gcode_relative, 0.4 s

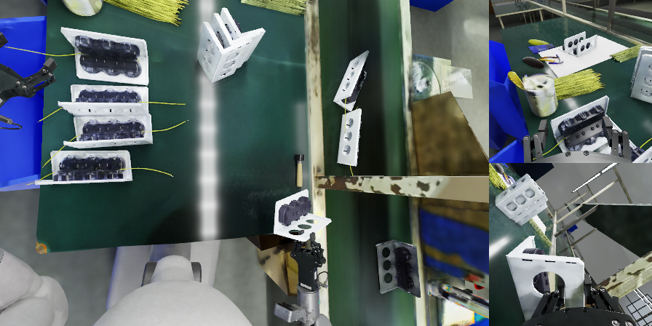R 184 -313 168, 97 23 13, 1 -51 86, 23. L 466 312 229, 93 -26 -25, -28 -96 -3, 70. Camera 297 37 701, 9 -28 -96, 13 -95 29

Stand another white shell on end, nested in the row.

T1 G91 G1 X86.3 Y67.2 Z-0.1 A11.6 B-0.5 C5.7 S0.0
